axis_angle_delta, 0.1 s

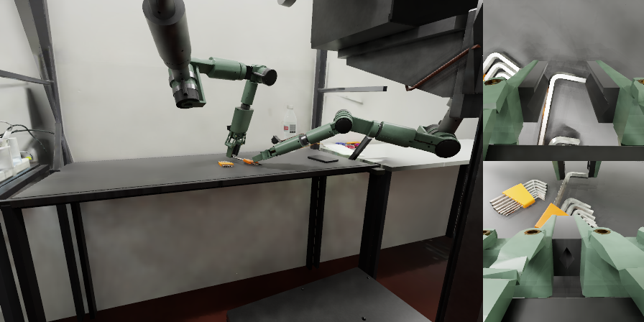R 443 44 25, 69 58 -43, 62 -78 -7, 0. L 551 107 32, 26 18 -95, 59 -80 1, 33. Camera -377 448 226, 90 -37 -23, -38 -92 0

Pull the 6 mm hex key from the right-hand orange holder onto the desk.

right position: 0.0 0.0 0.0
left position: 0.2 0.1 0.4; rotation: 0.71 -0.58 0.40 0.7; gripper: 2.1
